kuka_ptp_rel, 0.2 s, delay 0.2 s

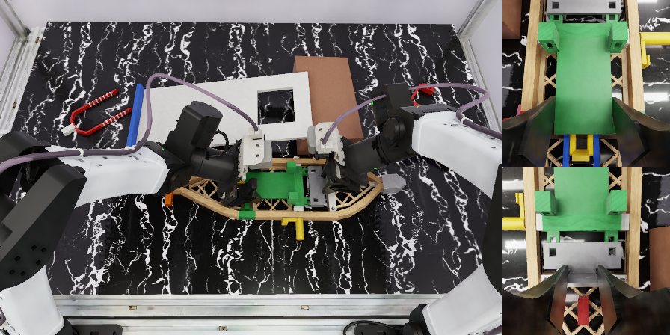R joints 7 101 60 -42 -45 -81, 299 -173 47, 0 70 -71, 100 0 0, 31. L joints -36 113 58 10 45 34, 298 -35 34, 0 -87 -50, -100 0 0, 58. Camera -10 -11 724, 45 -1 -89, 0 -100 1

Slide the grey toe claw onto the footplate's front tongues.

R: PTP_REL {A1 1.08, A2 -0.08, A3 -0.12, A4 1.18, A5 0.22, A6 1.67}
R: GRIP(17.5)
L: PTP_REL {A1 0.04, A2 0.06, A3 0.14, A4 -0.13, A5 0.06, A6 0.04}
L: GRIP(44.3)
